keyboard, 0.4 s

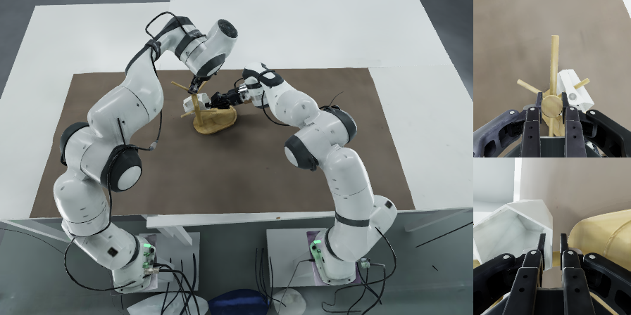R -126 1033 791, -92 38 -7, 37 91 18, 17. L -171 845 731, -44 89 12, 23 -2 97, 26. Camera 1118, 0 89 45, 100 0 0

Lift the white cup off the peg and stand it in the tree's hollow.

R> a1 r3 w3 i1 q1 x17 L> x26
